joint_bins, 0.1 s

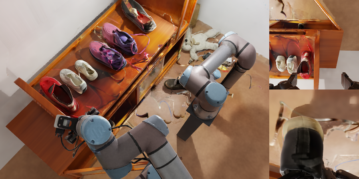R joints -8 9 95 -169 -66 -137, 199 -592 32, 47 33 -82, -57 82 1, 13. L joints 72 -127 111 -102 -82 -15, 367 311 1001, 49 -1 -87, 0 100 -1, 88. Camera 45 376 1871, 25 -33 -91, -79 -61 0

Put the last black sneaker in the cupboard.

133 124 143 117 119 124 0 128 128 128 128 128 128 255
